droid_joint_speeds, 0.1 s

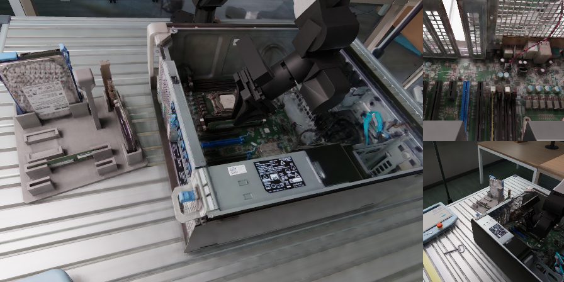R joints 41 129 103 -73 42 99, 358 206 57, 36 -58 -73, -82 -57 5, 16. Camera 751 198 476, -60 -5 -80, -32 93 18

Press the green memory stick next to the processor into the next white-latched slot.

[-0.07, -0.09, 0.76, -0.62, -0.01, -0.17, 0.78]
